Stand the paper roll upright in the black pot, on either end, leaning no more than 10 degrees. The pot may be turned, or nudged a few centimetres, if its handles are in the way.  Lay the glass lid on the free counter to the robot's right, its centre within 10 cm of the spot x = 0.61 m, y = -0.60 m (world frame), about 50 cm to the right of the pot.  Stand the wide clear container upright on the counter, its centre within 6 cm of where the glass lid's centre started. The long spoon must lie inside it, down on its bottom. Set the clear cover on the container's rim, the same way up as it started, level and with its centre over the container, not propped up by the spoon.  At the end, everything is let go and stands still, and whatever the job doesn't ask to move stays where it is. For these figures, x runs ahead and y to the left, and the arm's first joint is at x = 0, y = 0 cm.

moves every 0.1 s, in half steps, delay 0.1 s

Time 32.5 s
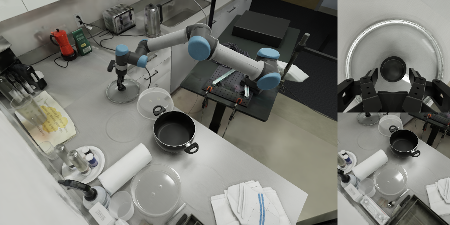C553 R414742503479598502510500599056

R564346390506458504500
R583370359508444505500
R599408332512426509500
R608440316514416510500
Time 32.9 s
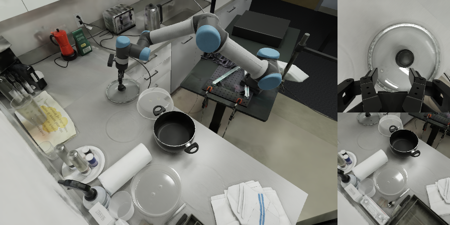C553 R423724487477597501488497599056

R612466310515408512500
R614480310515402512500
R613488312517400513500
R610492316517398513500
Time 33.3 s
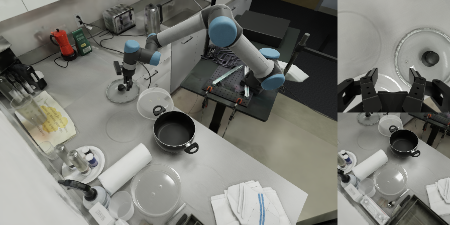C553 R435721467474596497455490589056

R607494321517398513500
R604494324517398513500
R603494327516398514500
R602494329515398512500
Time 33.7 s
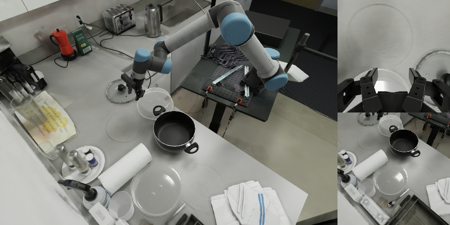C553 R448721446471595492423482561056

R603494331515398512500
R601494332515398512500
R602496329517396513500
R604496328517396513500
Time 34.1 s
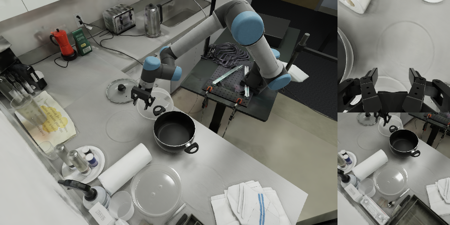C553 R460720426471595486406475523056

R604496324517396513500
R607496321516398514500
R612494315516398514500
R615494312515398512500
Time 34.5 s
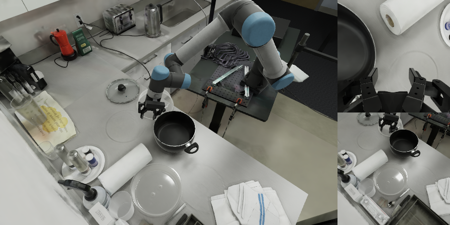C553 R474720402474594480408469474056

R617500307515402512500
R620504303515404512500
R619526306514416510500
R616548309512426509500
